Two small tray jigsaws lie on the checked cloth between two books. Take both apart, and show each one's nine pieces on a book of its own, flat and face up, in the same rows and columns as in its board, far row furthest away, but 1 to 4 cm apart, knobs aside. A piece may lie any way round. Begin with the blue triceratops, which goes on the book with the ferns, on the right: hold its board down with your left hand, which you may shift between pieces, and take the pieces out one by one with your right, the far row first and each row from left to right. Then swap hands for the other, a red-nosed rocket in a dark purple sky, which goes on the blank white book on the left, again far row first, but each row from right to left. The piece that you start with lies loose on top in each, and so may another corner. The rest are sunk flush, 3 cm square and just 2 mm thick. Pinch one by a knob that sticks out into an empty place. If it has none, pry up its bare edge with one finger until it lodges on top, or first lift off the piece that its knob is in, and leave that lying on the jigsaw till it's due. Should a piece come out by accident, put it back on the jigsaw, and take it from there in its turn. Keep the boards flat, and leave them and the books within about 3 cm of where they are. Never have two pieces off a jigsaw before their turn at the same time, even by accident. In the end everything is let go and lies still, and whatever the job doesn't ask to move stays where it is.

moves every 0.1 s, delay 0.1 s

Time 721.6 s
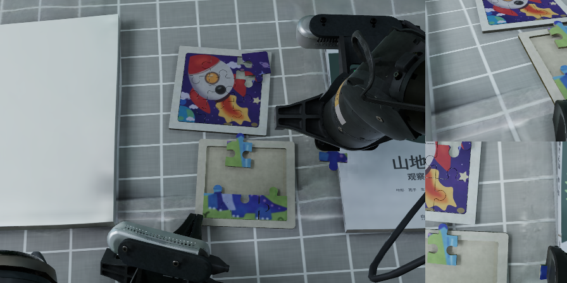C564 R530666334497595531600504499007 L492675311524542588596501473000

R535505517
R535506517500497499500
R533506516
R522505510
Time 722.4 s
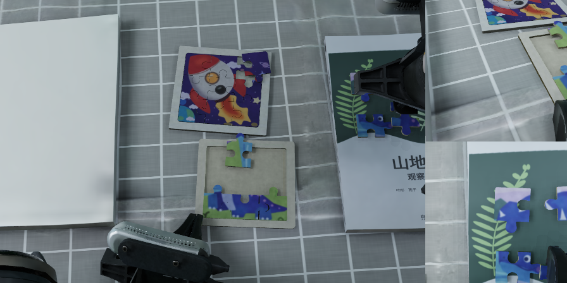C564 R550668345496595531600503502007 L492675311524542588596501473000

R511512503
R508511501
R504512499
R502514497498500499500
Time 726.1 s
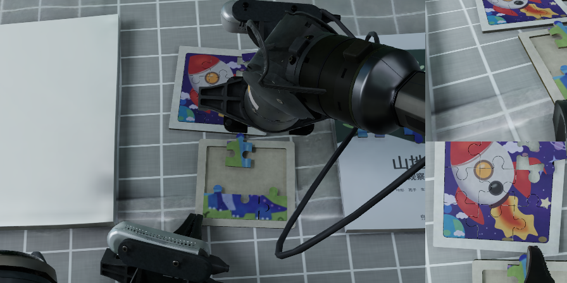C564 R509670339497595531600506494035 L492675311524542588596501473000

R489502498
R491500499
R492500499500501499500
R492499499
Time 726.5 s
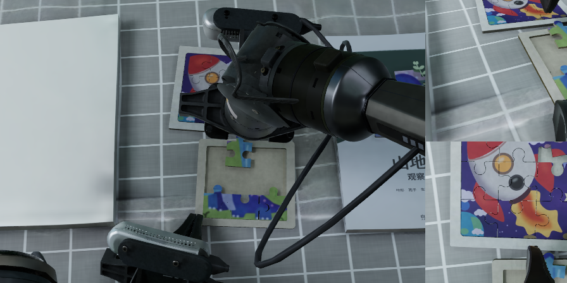C564 R506671339497595531600505493035 L492675311524542588596501473000

R492499499
R493499499
R496498499
R499498499
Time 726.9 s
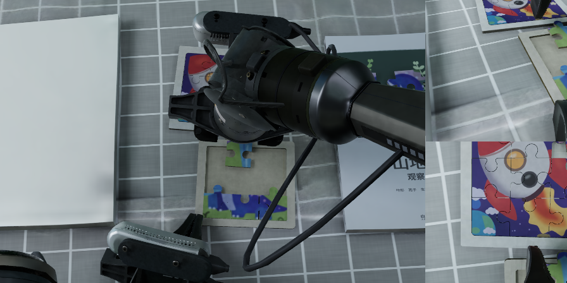C564 R503672338497595531599506492035 L492675311524542588596501473000

R500497500
R500496501
R500497500
R500497500
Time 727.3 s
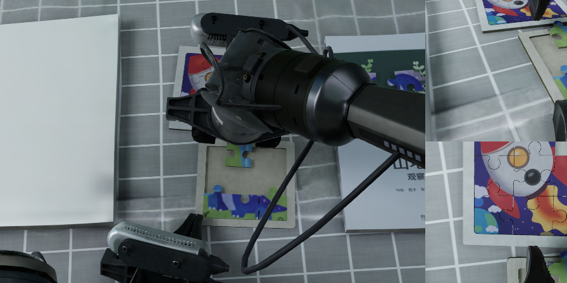C564 R503672338497595531599506492035 L492675311524542588596501473000

R500497500
R500498500
hold
hold
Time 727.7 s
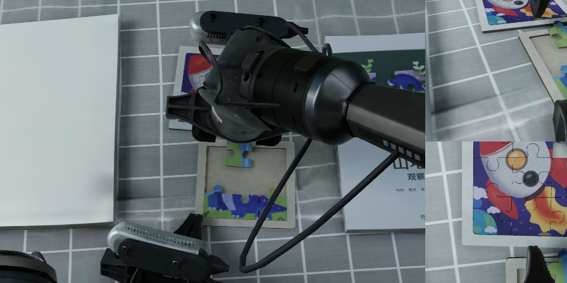C564 R503672338498595531600505492035 L492675311524542588596501473000

hold
R502504500499501500482
R504508499498501499482
R504510498498501498491
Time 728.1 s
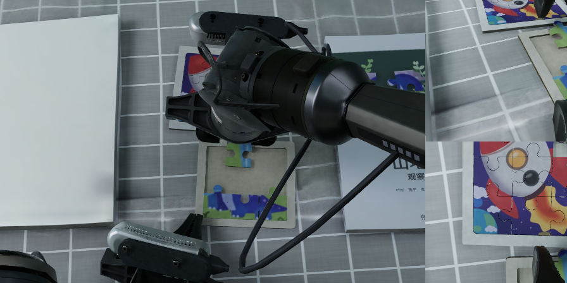C564 R503672338498595531600504492022 L492675311524542588596501473000

R504510498
R505510498498501498500
R504511498
R505512497498500498500
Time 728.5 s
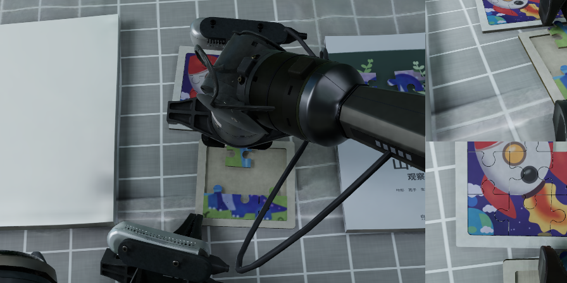C564 R504675338500596529600502491017 L492675311524542588596501473000

R505510497498500498500
R504508498
R504506498
R503504498
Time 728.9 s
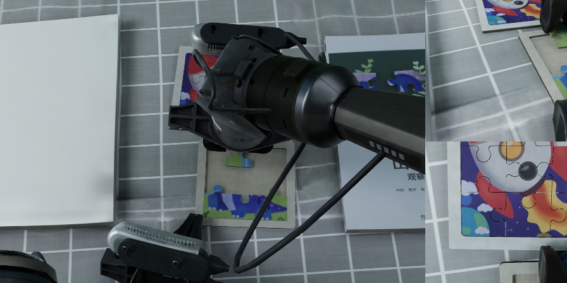C564 R504676337501596528600501491017 L492675311524542588596501473000

R503504499
R503504499
R503504499
R503503498
R503503498
R503503499
R503503499
R502502499
R502502499
R502502499
R501502500
R501501500
R501501500
hold
R501501500500500500489
R501501500500500500489
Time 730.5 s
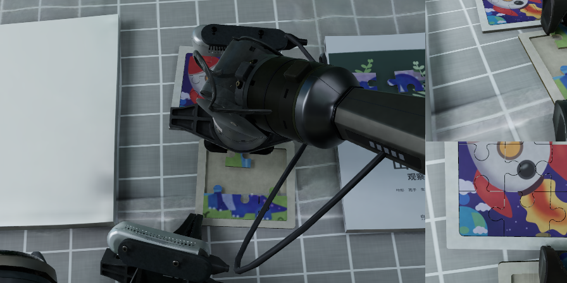C564 R505676337502596528600501491010 L492675311524542588596501473000

hold
R498501499
R497496500
R496492501501500502500
R495484502503500503500
R493477503504500505500
R493478503504500505500
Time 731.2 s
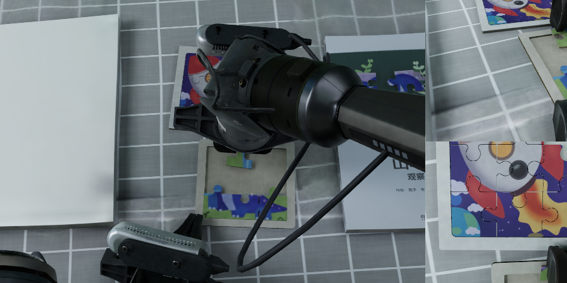C564 R506676337502596527600500490007 L492675311524542588596501473000

R492480504504499504500
R492483504503500504500
R493485503503500504500
R493485504503500504500
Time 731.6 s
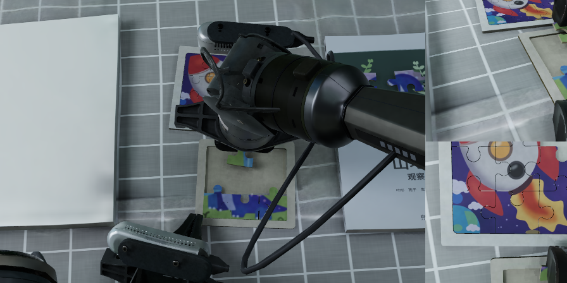C564 R506675337502596528600501490007 L492675311524542588596501473000

R493485504503500504500
R493487503502500503500
R494491503
R495494502
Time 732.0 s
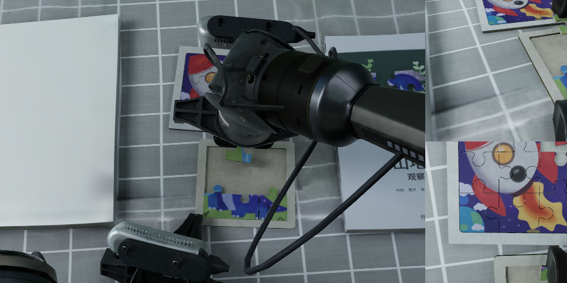C564 R505672338500595530599504490007 L492675311524542588596501473000

R497497500
hold
hold
hold
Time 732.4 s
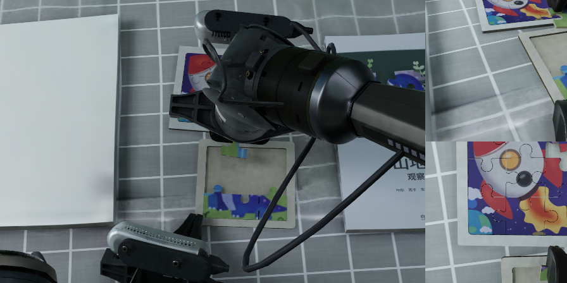C564 R504671338498595530599505490007 L492675311524542588596501473000

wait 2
R503498501501492499500
R506495502501484499500
R513495501501478498500
R518497503501476499500
R524498504501476499500
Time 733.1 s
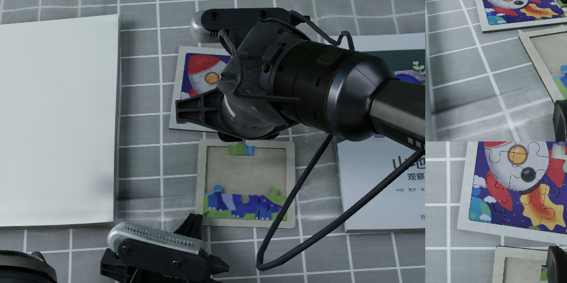C564 R506669338494595530599503511007 L492675311524542588596501473000

R527499504501475499500
R530499504501475499500
R533500504501475499500
R536500504501475499500
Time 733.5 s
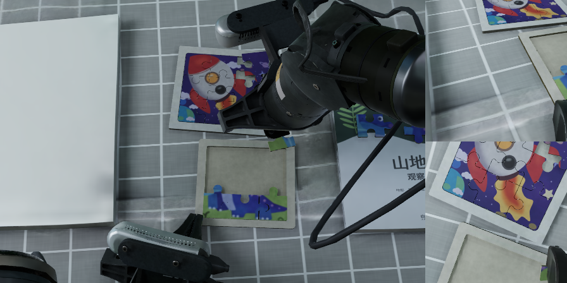C564 R516667339487595527592502539007 L492675311524542588596501473000

R538501504501475499500
R539501504502475499500
R540502504502475499500
R541502504502475499500
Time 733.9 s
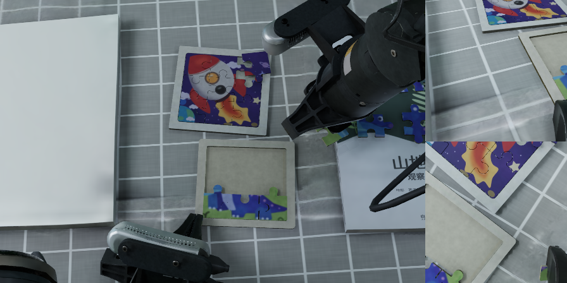C564 R526667340481596523580502560007 L492675311524542588596501473000

R542503503502475499500
R542504500501474498500
R542505498500474498500
R540506497499475498500
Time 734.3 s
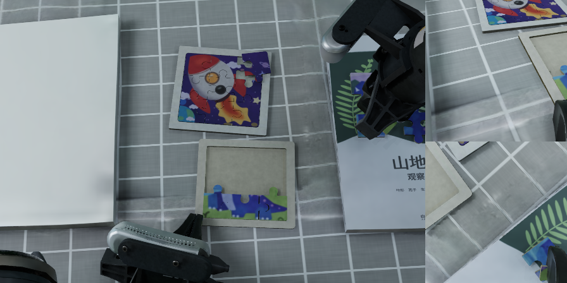C564 R541666342475595519556498583007 L492675311524542588596501473000

R538506496499475498500
R534507496499475498500
R531508497499475499500
R521507498499483499500
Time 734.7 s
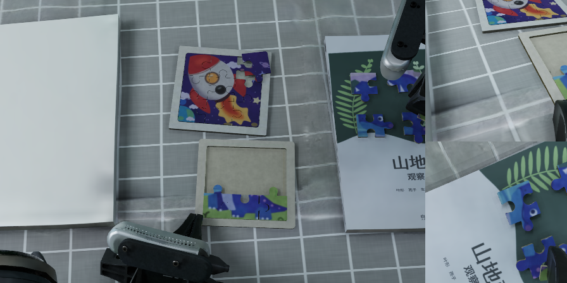C564 R553667342473595512531497595007 L492675311524542588596501473000

R517508497499483499500
R516508497498483499500
R514508498498485499500
R512509497498485499500
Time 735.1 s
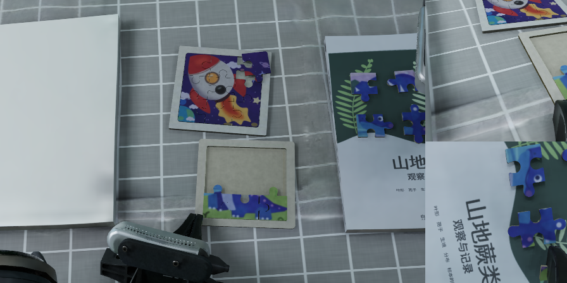C564 R557668342472596507512496599007 L492675311524542588596501473000

R511511496498484499500
R510510495498486499500
R507511495497491499500
R505512495496496499500
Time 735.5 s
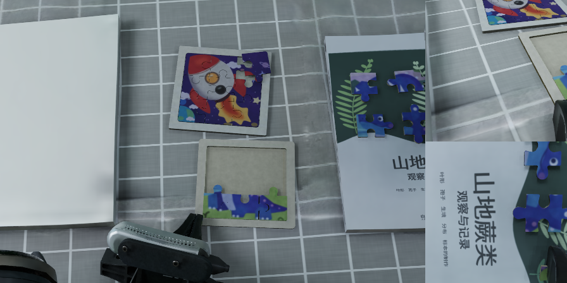C564 R559670341471596503498496600007 L492675311524542588596501473000

R504514494495499499500
R504514494495500500500
R504512495496500500500
R504509495497500500500
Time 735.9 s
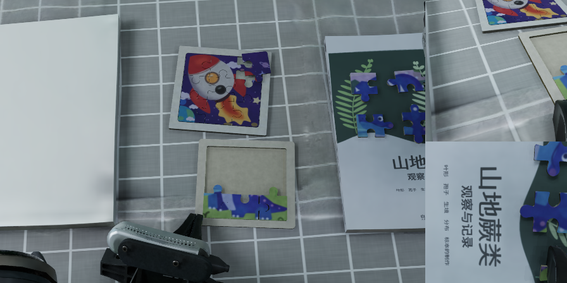C564 R559672341471596501496498600007 L492675311524542588596501473000

R503507496
R503506496
R503506496
R503506496
R502506496
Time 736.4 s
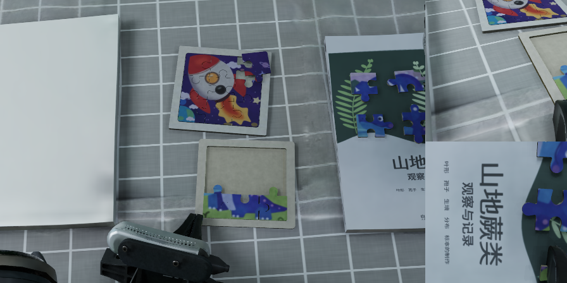C564 R560673341471596500496499600007 L492675311524542588596501473000

R501504497
R501503498
hold
hold
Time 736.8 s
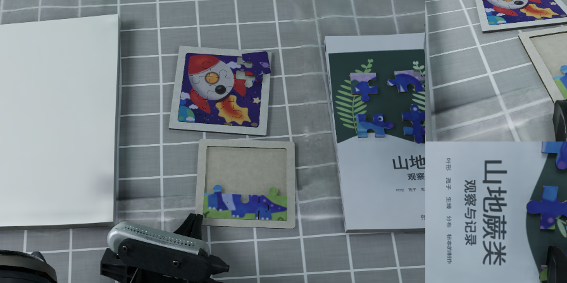C564 R560674340471596499496500600007 L492675311524542588596501473000

R500492502502500500529
R500482505506500500528
R496481504505507500517
R492483503503515500500
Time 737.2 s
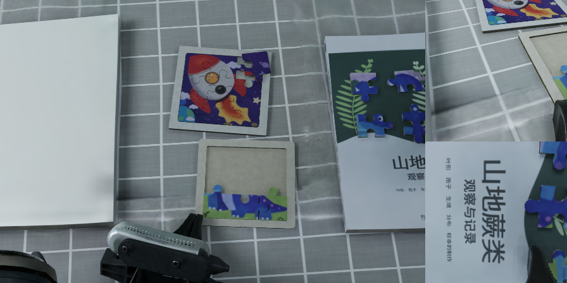C564 R560672340471596501497498600034 L492675311524542588596501473000

R485488500501522501500
R479490499501524501500
R472491499502525502500
R468491498502526502500
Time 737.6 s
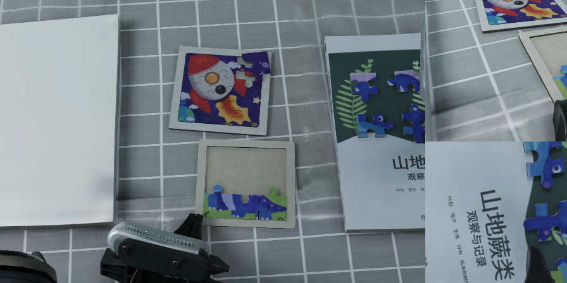C564 R555669338472596506521500598035 L492675311524542588596501473000

R463491497502526502500
R460491496502526502500
R458492495502525502500
R458493494502525502500
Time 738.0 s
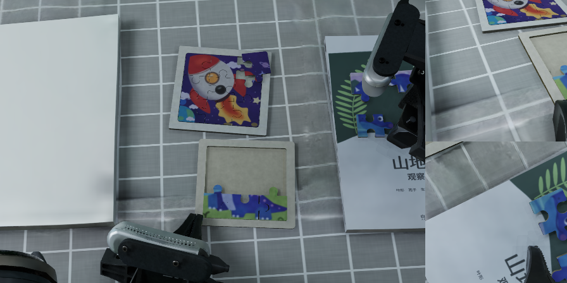C564 R543668336474596513548501588035 L492675311524542588596501473000

R471493498503518501500
R470493497503517501500
R466493496503518501500
R470493497503516502500
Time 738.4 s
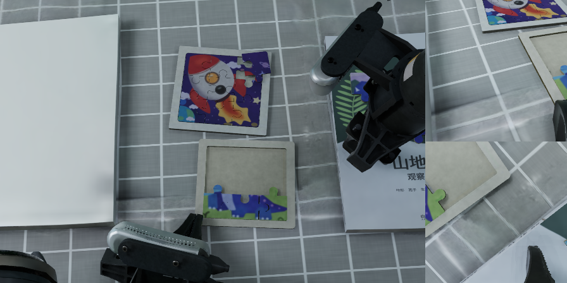C564 R533668332478596517566502575035 L492675311524542588596501473000

R467493497503517502500
R463494497503519502500
R468493500503516502500
R465494499504517503500
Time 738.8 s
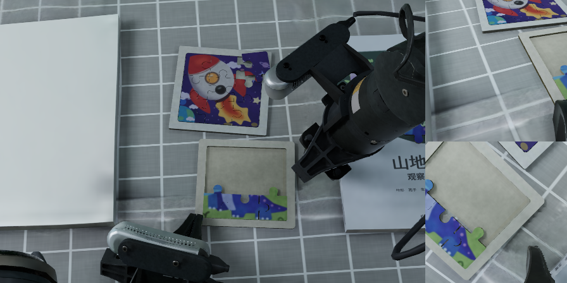C564 R523669329482596520579502561035 L492675311524542588596501473000

R461495498504519503500
R468495500503515503500
R467495499503517503500
R466496498502518503500
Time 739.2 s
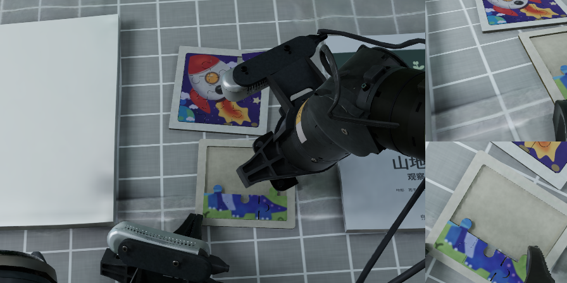C564 R515669327486596524588502547035 L492675311524542588596501473000

R473496498502515503500
R474496496502515502500
R476497497502515502500
R477497498501515502500
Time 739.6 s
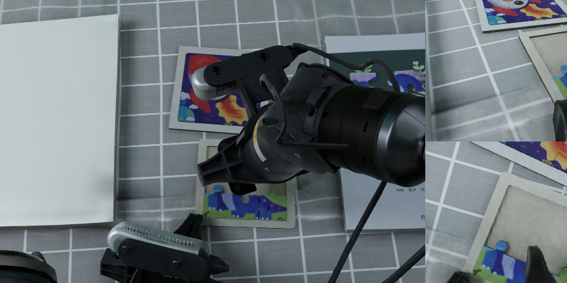C564 R506670325490596527596502528035 L492675311524542588596501473000

R479497497501514502500
R482497498501513502500
R485497498502513501500
R486497499502511501500
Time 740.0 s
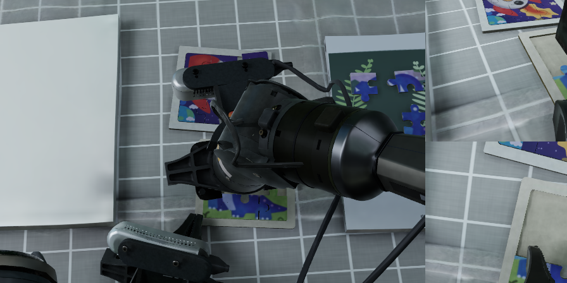C564 R501671324492596528599504515035 L492675311524542588596501473000

R489496500502507501500
R490497500502508502500
R490498500501510502500
R490499500501513502500
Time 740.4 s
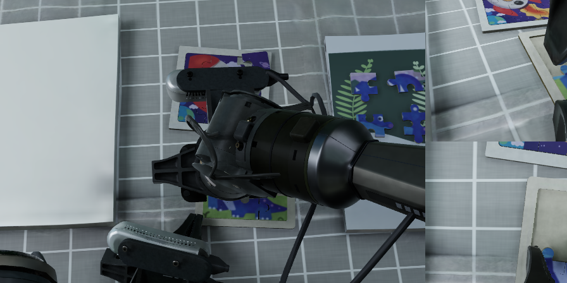C564 R499672323495596529600504502035 L492675311524542588596501473000

R491498500502510501500
R493496501502505501500
R494495502
R494494502
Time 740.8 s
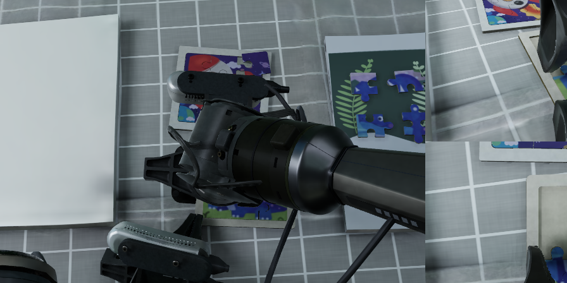C564 R498673322498596529600505493035 L492675311524542588596501473000

R495494502
R495494502
R496495501
R497496501
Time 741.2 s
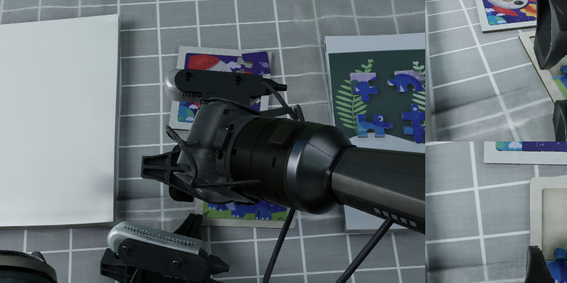C564 R497672323497595530600505494035 L492675311524542588596501473000

R499498500
R499499500
hold
hold
R501504500499500499479
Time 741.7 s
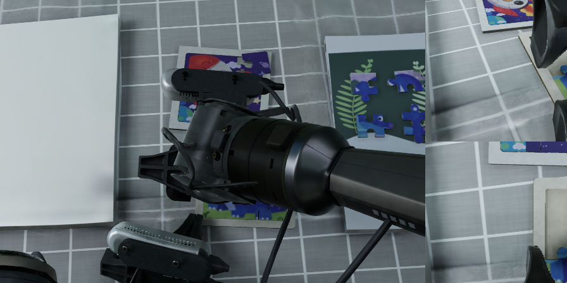C564 R497672323497595530600505494035 L492675311524542588596501473000

R503507499499500498479
R503510499499500498490
R504512499498500497500
R505512498498500497500
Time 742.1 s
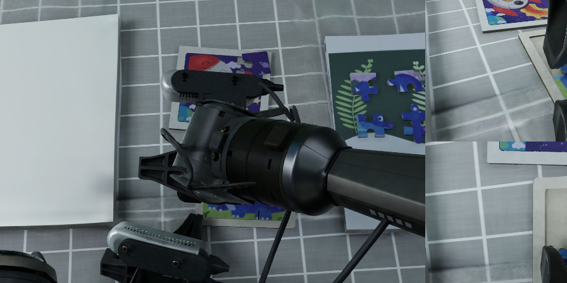C564 R497673323498595530600504494014 L492675311524542588596501473000

R505512498498500497500
R505512498498501497500
R504510498
R504507499
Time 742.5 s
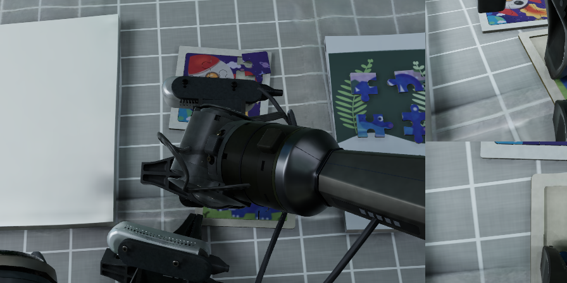C564 R498676322500596528600501494014 L492675311524542588596501473000

R503505499
R502504499
R503504499
R502504499
R502503499
R502502499
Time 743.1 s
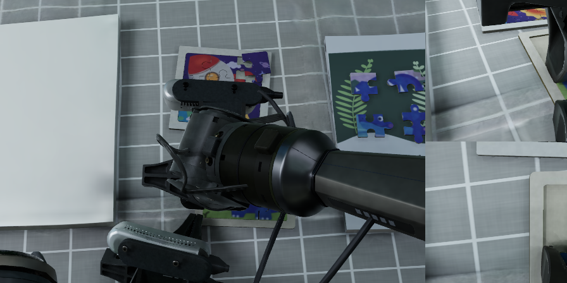C564 R498677322501596528600501493014 L492675311524542588596501473000

R502501500
R501501500
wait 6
R501501500500500500491
R501501500500500500491
hold
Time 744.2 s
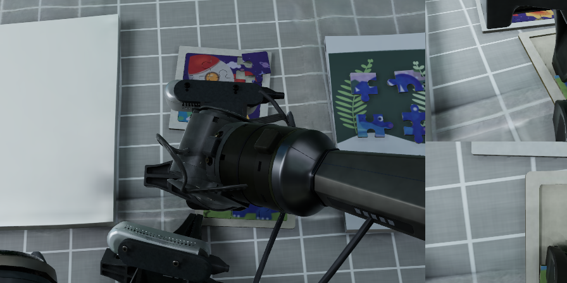C564 R499677322502596528600500493008 L492675311524542588596501473000

hold
R498496500501500502500
R498492501
R497490501501500503500
R497488501502499503500
R496486504502500504500
R496485507502500504500
R496484507502500504500
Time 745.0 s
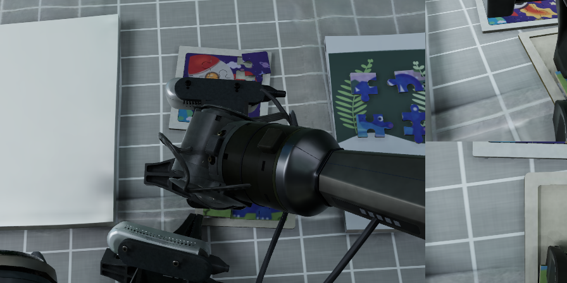C564 R499675323501596528600501493007 L492675311524542588596501473000

R495483506503499505500
R494484504503499505500
R494487503502500504500
R495491503501500503500
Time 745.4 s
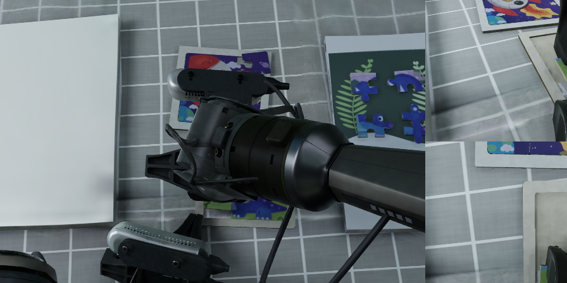C564 R499673324500596529600503493007 L492675311524542588596501473000

R495492502501500503500
R495492503501500503500
R495492502501499503500
R495492502
R495493502
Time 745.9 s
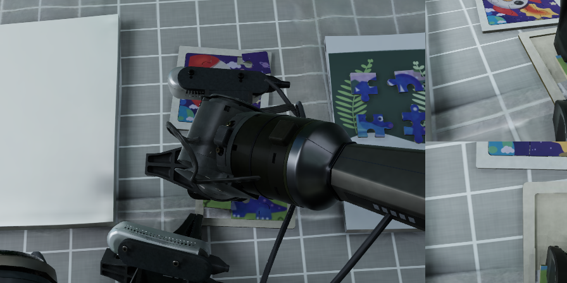C564 R498672324499596530600503493007 L492675311524542588596501473000

R496496502
R498498501
hold
hold
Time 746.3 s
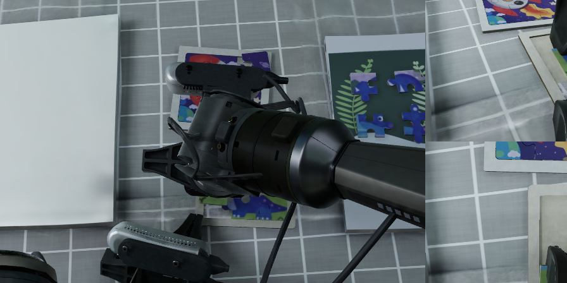C564 R498671324497595530600505494007 L492675311524542588596501473000

hold
R512495503500499499500
R524490506501498499500
R537491508500497498500
R543496507500497498500
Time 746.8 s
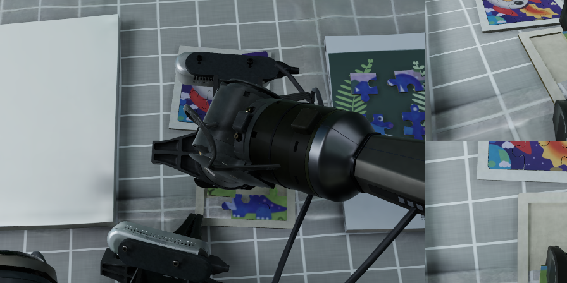C564 R503668326496595531600506495007 L492675311524542588596501473000

R541500506499497498500
R541502505499497498500
R542503505499497498500
R540503504
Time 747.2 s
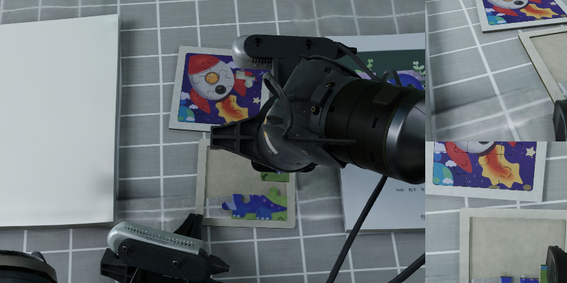C564 R517666329496595531600504498007 L492675311524542588596501473000

R540505504500498499500
R540506504500497499500
R538506503500497499500
R526505501
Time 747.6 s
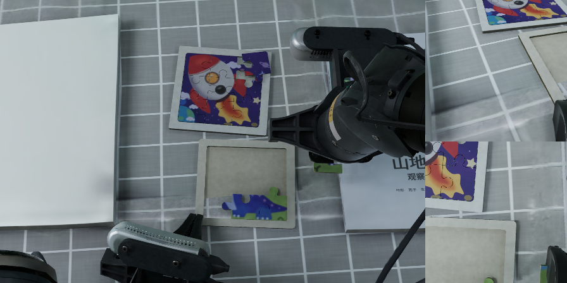C564 R528667331496595531600504500007 L492675311524542588596501473000

R520508500
R518510499499498499500
R519511498
R517510498499498499500
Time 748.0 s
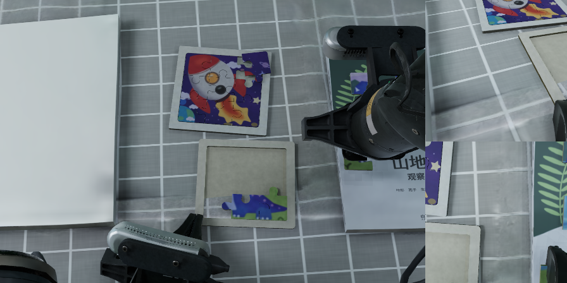C564 R536669332496595531600504502007 L492675311524542588596501473000

R513508498
R509507498
R506508496498499499500
R504510495497499498500
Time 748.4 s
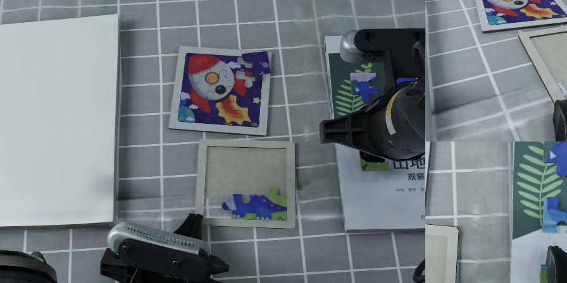C564 R539670332496595531600503503007 L492675311524542588596501473000

R504512494497499498500
R504514493496500497500
R504514494496500497500
R503511494497500498500
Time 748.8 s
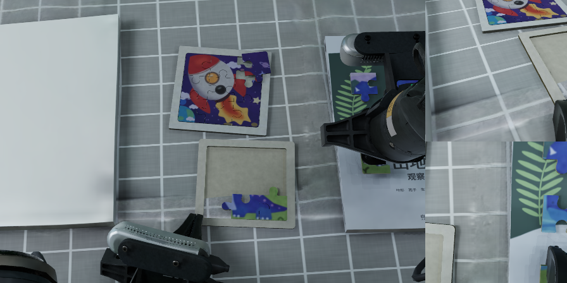C564 R540671332496595530600503504007 L492675311524542588596501473000

R503509495497500498500
R502507495
R502507495
R502507495
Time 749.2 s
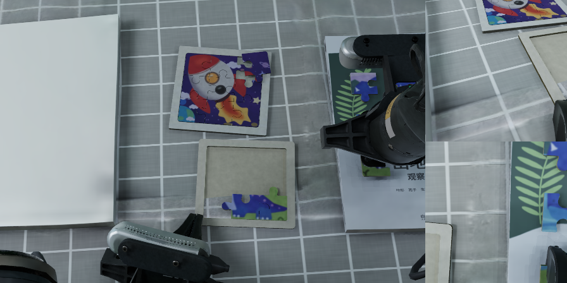C564 R540672332497596529600502504007 L492675311524542588596501473000

R502506496
R502504496
R501503497
R501501498
